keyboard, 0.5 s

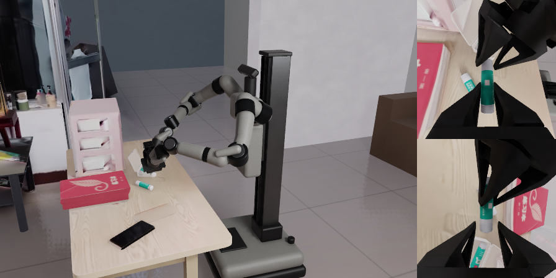R -286 738 1638, -27 80 -54, -80 -50 -34, 43. L -270 738 1589, -22 72 66, 92 -7 38, 24. Base. Camera 824, 0 34 94, 100 0 0

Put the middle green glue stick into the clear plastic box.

R> d2 s9 x31 L> x12
